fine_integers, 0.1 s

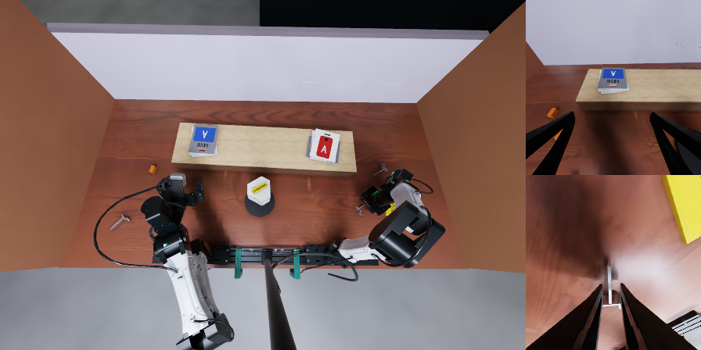R 207 -422 26, -1 1 -100, -83 -56 0, 24. L 249 292 207, 93 -4 -37, -4 -100 0, 98. Camera 23 32 896, 34 -1 -94, 1 -100 1
20744,-42155,2609,-27701,14730,156,2389,24926,29236,20746,25818,-559,17549,9812

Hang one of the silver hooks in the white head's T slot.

20179,-41576,1160,-27645,14700,452,2382,24923,29250,20733,25821,-559,17549,9809
